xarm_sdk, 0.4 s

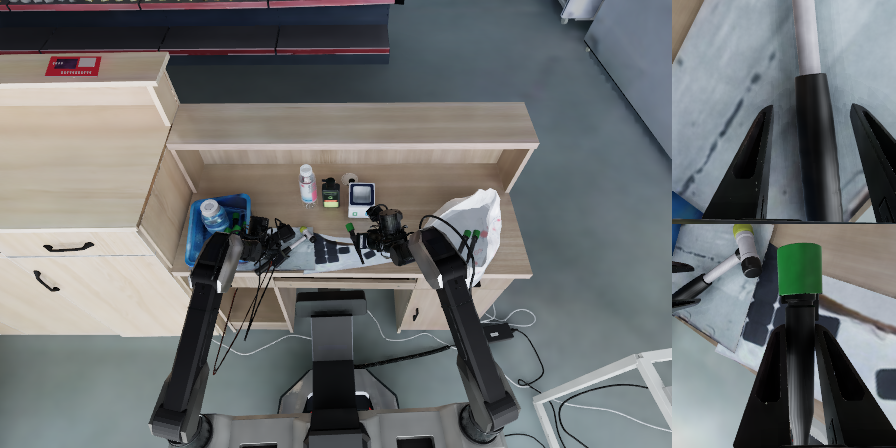R 527 -77 101, 52 63 -58, 37 -77 -52, 15. L 527 162 27, 42 -39 -82, -82 -55 -15, 44. Camera -114 -12 1153, 55 0 -83, -3 -100 -2
right.set_servo_cartesian([526.8, -76.7, 101.3, -138.1, -39.3, -4.3])
right.set_gripper_position(121)
left.set_servo_cartesian([527.0, 162.4, 27.3, -169.4, -33.2, -61.8])
left.set_gripper_position(355)

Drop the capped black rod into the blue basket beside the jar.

right.set_servo_cartesian([527.7, -41.8, 126.9, -122.3, -32.6, -29.1])
right.set_gripper_position(0)
left.set_servo_cartesian([504.8, 171.5, 75.4, -171.8, -34.9, -58.3])
left.set_gripper_position(360)
